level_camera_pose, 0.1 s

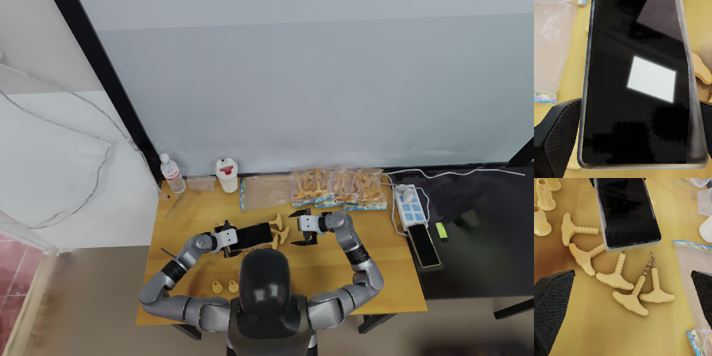R 64 960 447, -82 56 12, -5 -29 96, 82. L -127 1024 439, 64 67 37, 25 28 -93, 76. Camera 1152, -2 82 57, 100 2 0
R516740362418556512495471596082 L468756360564567537525528407076

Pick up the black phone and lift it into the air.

R513739362418556509490470595082 L469757360565567537523530407060
